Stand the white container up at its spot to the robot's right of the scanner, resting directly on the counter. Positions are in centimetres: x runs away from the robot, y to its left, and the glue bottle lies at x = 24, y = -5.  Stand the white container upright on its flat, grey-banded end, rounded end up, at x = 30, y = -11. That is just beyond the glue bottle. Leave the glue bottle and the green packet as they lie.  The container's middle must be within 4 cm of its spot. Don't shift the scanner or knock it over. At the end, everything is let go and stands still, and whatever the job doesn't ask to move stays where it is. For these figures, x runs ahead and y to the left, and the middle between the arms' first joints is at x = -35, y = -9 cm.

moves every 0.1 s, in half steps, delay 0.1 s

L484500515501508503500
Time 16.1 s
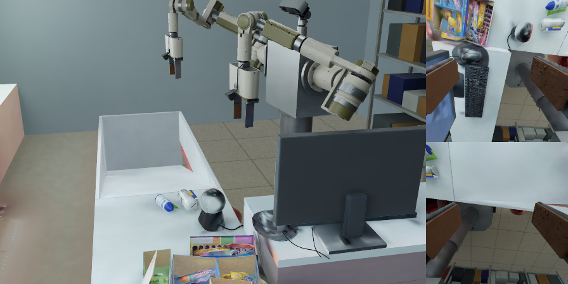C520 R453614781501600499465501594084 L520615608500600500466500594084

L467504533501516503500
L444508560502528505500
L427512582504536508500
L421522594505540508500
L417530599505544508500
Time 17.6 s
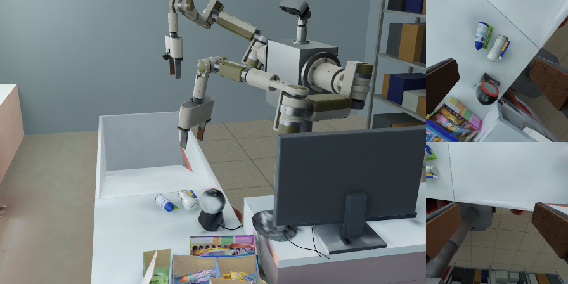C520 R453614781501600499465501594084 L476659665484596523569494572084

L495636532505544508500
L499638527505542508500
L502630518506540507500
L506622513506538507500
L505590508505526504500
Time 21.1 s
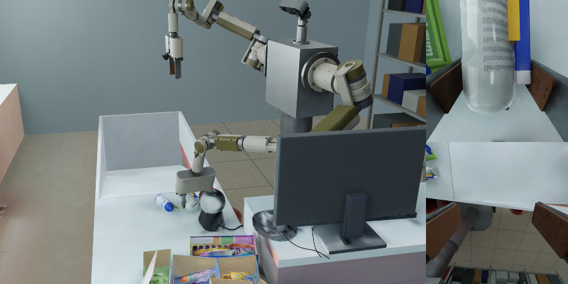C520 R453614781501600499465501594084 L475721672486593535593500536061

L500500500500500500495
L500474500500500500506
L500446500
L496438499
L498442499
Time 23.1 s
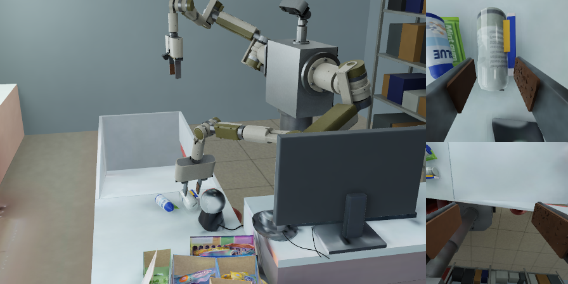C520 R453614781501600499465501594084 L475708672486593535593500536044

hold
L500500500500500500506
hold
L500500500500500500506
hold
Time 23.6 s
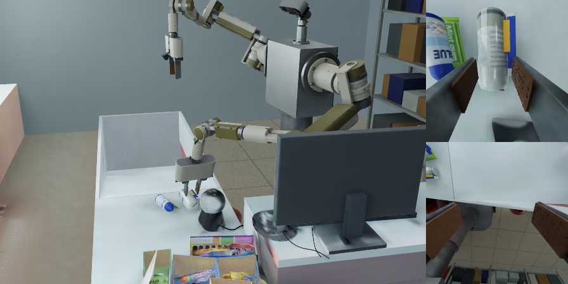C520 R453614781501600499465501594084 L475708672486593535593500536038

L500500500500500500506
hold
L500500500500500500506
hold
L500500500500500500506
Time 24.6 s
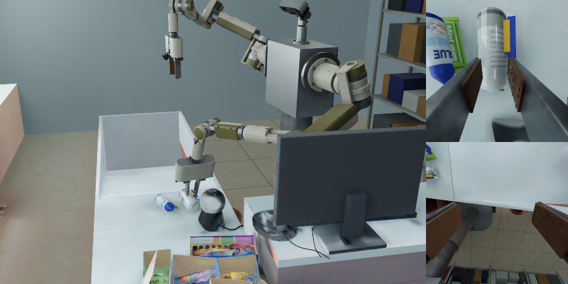C520 R453614781501600499465501594084 L475708672486593535593500536027

L500500500500500500506
hold
L500500500500500500506
hold
L500500500500500500506
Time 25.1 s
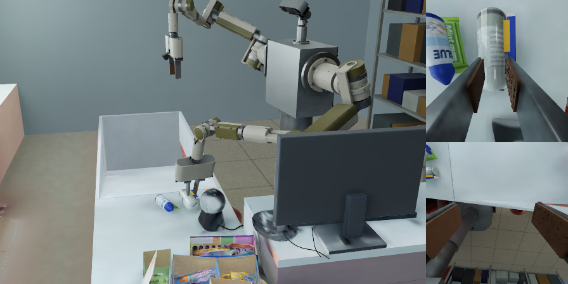C520 R453614781501600499465501594084 L475708672486593535593500536023

hold
L500500500500500500506
hold
L500500500500500500506
hold
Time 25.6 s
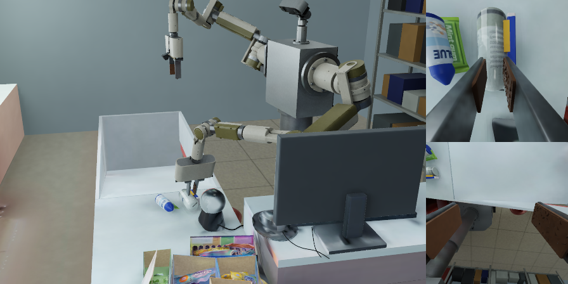C520 R453614781501600499465501594084 L475708672486593535593500536017

L500500500500500500506
hold
L500500500500500500506
hold
L500500500500500500506
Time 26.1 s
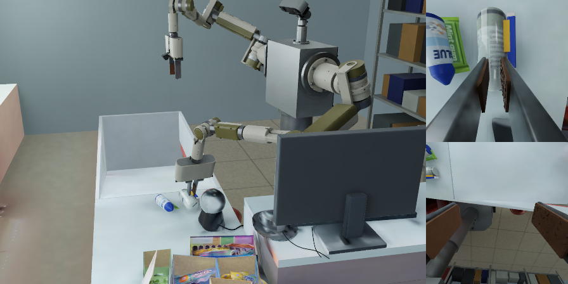C520 R453614781501600499465501594084 L475708672486593535593500536012

hold
L500500500500500500506
hold
L500500500500500500506
hold
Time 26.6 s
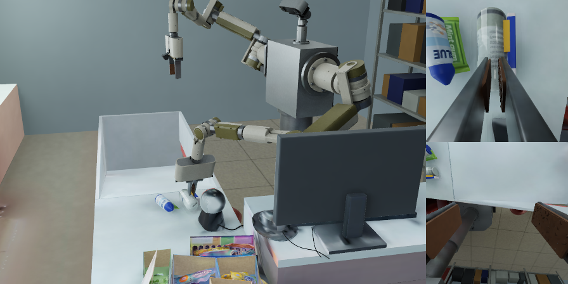C520 R453614781501600499465501594084 L475708672486593535593500536006

L500500500500500500506
hold
L500500500500500500506
hold
L500500500500500500506
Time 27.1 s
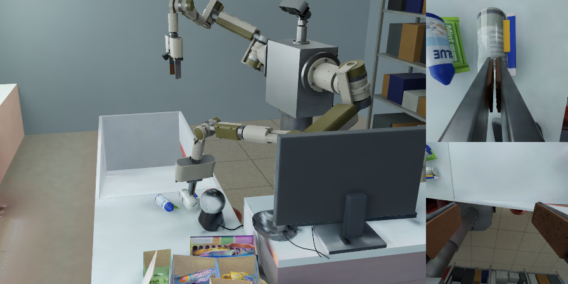C520 R453614781501600499465501594084 L475708672486593535593500536001

hold
L500500500500500500506
hold
L500500500500500500540
L500500500500500500540
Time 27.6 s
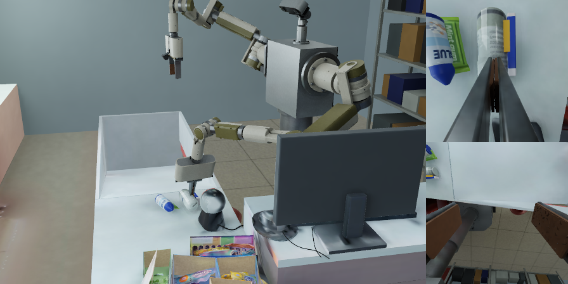C520 R453614781501600499465501594084 L475708672486593535593500536019

L500500500500500500540
L500500500500500500540
L500500500500500500531
L500500500500500500510
hold
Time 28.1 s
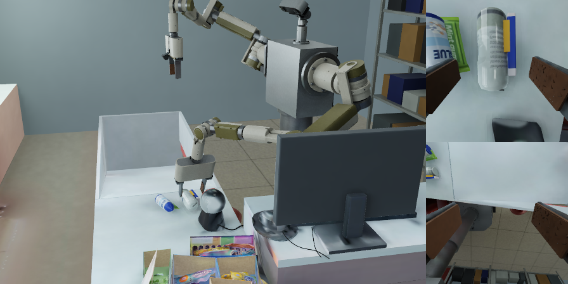C520 R453614781501600499465501594084 L475708672486593535593500536083

hold
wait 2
L504520501
L509540505
L509550505
L503550503
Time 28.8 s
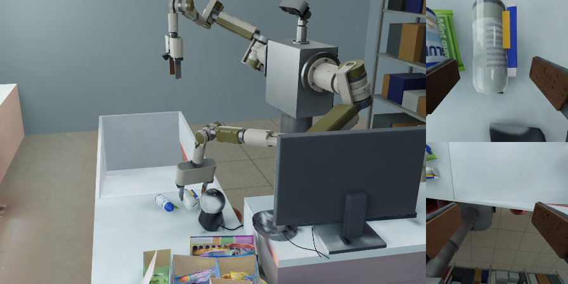C520 R453614781501600499465501594084 L476715672486593535593500536083

L502542501
L502532501
L502516501500500500493
L500504500500500500493
L500500500500500500485
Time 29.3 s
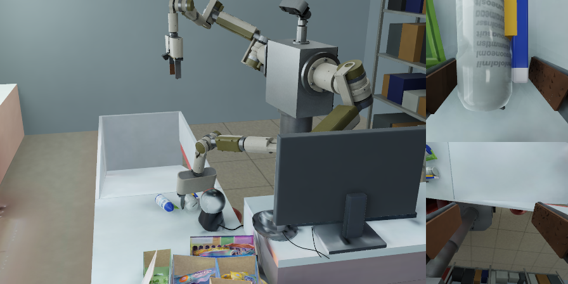C520 R453614781501600499465501594084 L476721672487593535593500536078

L500500500500500500485
L500500500500500500485
L500500500500500500485
L500500500500500500485
L500500500500500500493
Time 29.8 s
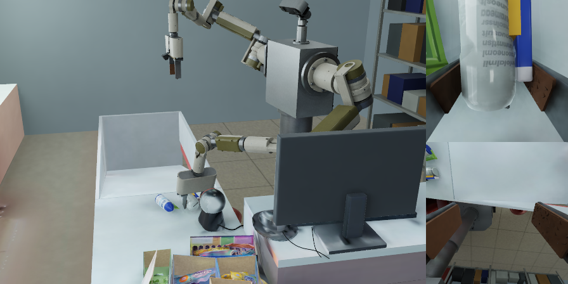C520 R453614781501600499465501594084 L476721672487593535593500536061

L500500500500500500493
L500474500500500500493
L500448500
L498438499
L498442499
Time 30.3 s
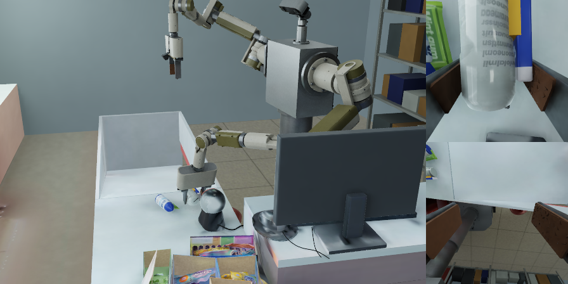C520 R453614781501600499465501594084 L477714673487593535593500536061

L498466499
L498490499
hold
hold
L501490498492504504490
L499480497485510505490
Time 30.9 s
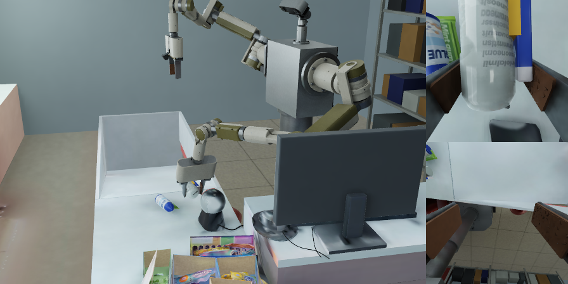C520 R453614781501600499465501594084 L477709672487593533594501535061

L494464500475520510490
L489452502467526515490
L481444506462530518490
L476442508459532519490
L466446511459532519490
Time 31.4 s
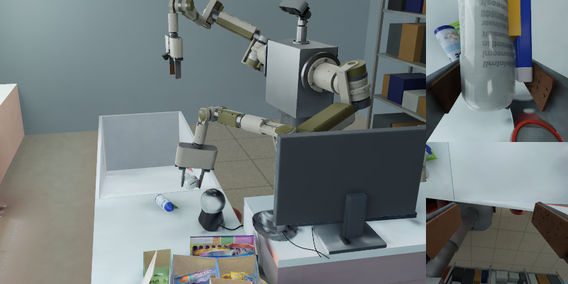C520 R453614781501600499465501594084 L473697671479598507597521509061

L462450512459532519490
L455456511459532519490
L450460514460534517490
L446468514460532517490
L446472514459532519490
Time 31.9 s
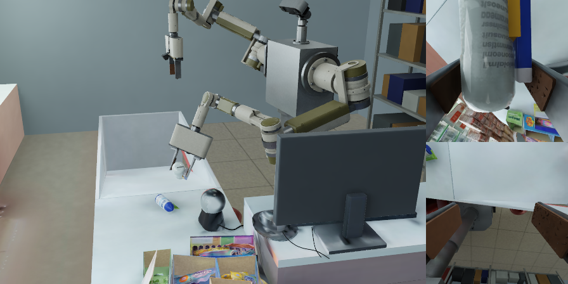C520 R453614781501600499465501594084 L460685673460589478589533468061

L446480514457532518490
L443484515458530516490
L443492517460530517490
L441496515460532517490
L442504513460532517490
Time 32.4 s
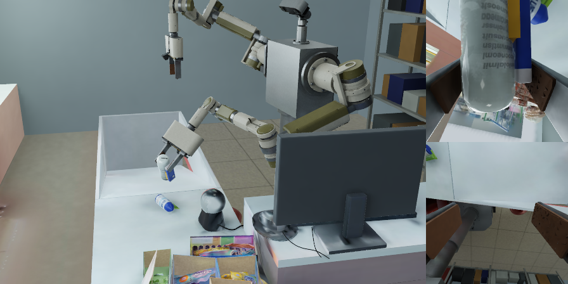C520 R453614781501600499465501594084 L444681675437568462569525432061

L440508512459530519490
L446518512458530516490
L449524511458532516490
L455542507467524514490
L460558505475518510490
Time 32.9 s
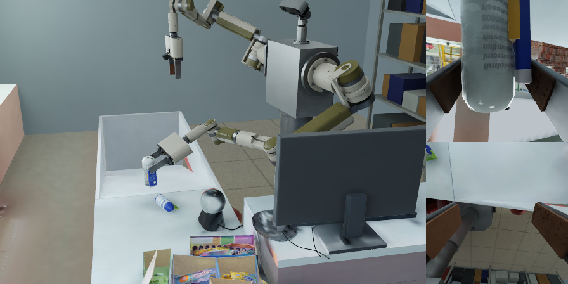C520 R453614781501600499465501594084 L429686678417542462544505410061

L477558504485510505490
L494558500
L497546501
L499534502
L502526501
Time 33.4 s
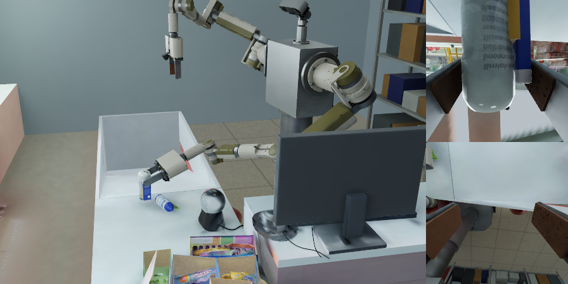C520 R453614781501600499465501594084 L426699679415538463540500408061

L502520501
L500518500
L500516500
L500514500
L500512500
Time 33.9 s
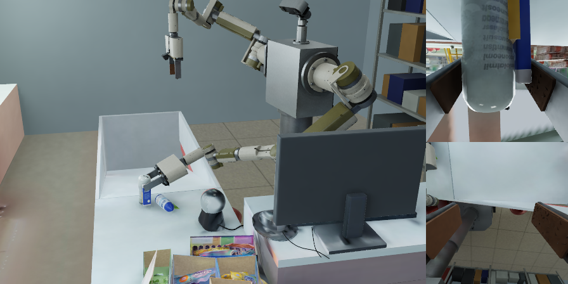C520 R453614781501600499465501594084 L426703678415537463540500408061

L500506500
hold
hold
hold
L500500500500500500524
L499500502500500500524
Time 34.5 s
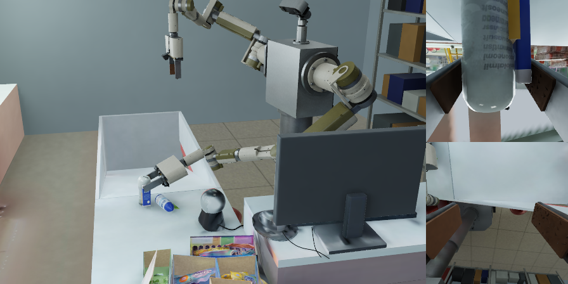C520 R453614781501600499465501594084 L426704679415537463539499408074

L500500500500500500510
hold
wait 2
L511480506501500496500
L522458510503500492500
L544440520508500484500
